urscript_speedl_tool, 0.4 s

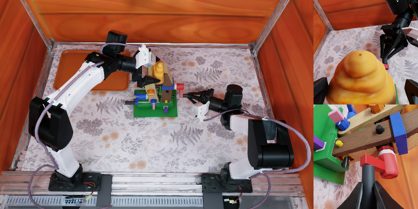R 167 816 485, -84 24 48, -2 -91 42, 14. L 19 675 514, 91 41 9, 3 17 -99, 86. Camera 957, 2 88 48, 100 -3 0

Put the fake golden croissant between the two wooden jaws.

speedl(in_tool([0.000, 0.000, 0.000, 0.00, 0.00, 0.00]), a=5) # right
rq_move(255) # right
speedl(in_tool([0.001, 0.000, 0.000, 0.00, 0.00, 0.00]), a=5) # left
rq_move(13) # left
